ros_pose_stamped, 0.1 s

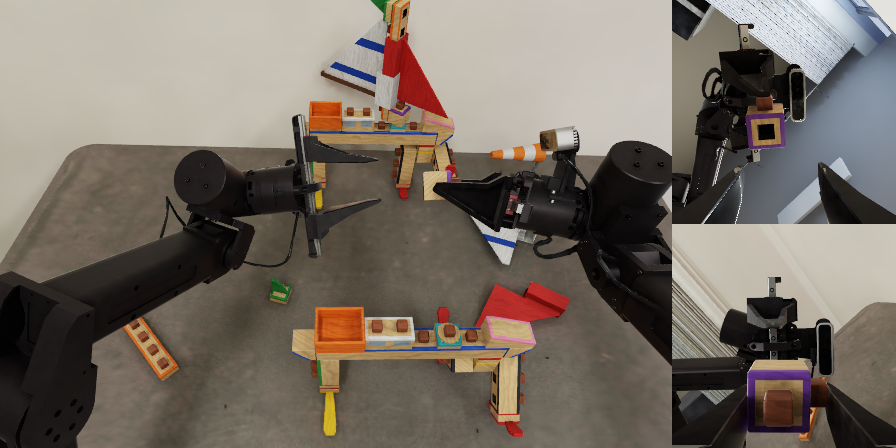R 377 -113 347, 27 96 -1, 75 -21 -63, 42. L 385 -28 348, -4 -98 21, 63 14 76, 45. Camera 6 11 716, 65 0 -76, 2 -100 1
right_pose: {position: {x: 0.3771, y: -0.1134, z: 0.3474}, orientation: {x: -0.676, y: -0.215, z: -0.387, w: 0.589}}
right_gripper: {position: 0.0422}
left_pose: {position: {x: 0.3854, y: -0.0276, z: 0.3479}, orientation: {x: 0.595, y: 0.196, z: -0.275, w: 0.729}}
left_gripper: {position: 0.0447}

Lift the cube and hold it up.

right_pose: {position: {x: 0.3772, y: -0.1137, z: 0.3475}, orientation: {x: -0.676, y: -0.215, z: -0.387, w: 0.589}}
right_gripper: {position: 0.0000}
left_pose: {position: {x: 0.3795, y: -0.0338, z: 0.3443}, orientation: {x: 0.602, y: 0.187, z: -0.293, w: 0.719}}
left_gripper: {position: 0.0451}
